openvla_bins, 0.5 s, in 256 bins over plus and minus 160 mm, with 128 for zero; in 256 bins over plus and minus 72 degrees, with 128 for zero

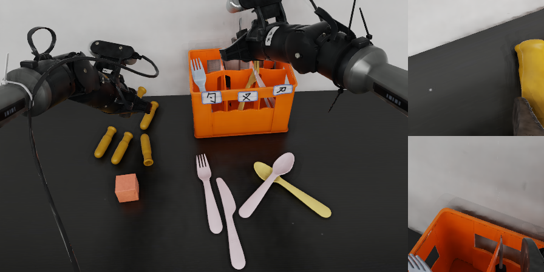R 70 -180 673, -37 -26 89, 89 -36 26, 15. L -148 -62 707, 23 11 97, 93 27 -25, 17. Camera 557, -4 -66 -75

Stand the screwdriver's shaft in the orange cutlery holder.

140 134 96 127 133 125 71 122 145 159 124 125 122 0
